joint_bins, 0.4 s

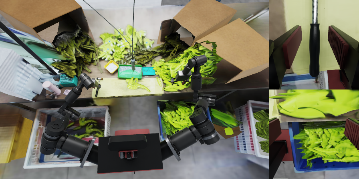R joints -69 60 125 -111 44 142 17, 449 -443 137, 1 -2 -100, -3 -100 2, 86. L joints 45 81 -73 -92 -30 111 -43, 505 305 44, 17 -2 -98, -15 -99 0, 40. Camera -37 -30 1279, 37 -2 -93, -6 -100 0

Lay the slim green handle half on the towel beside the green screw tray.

128 128 128 128 128 128 128 255 127 124 122 112 122 144 124 123
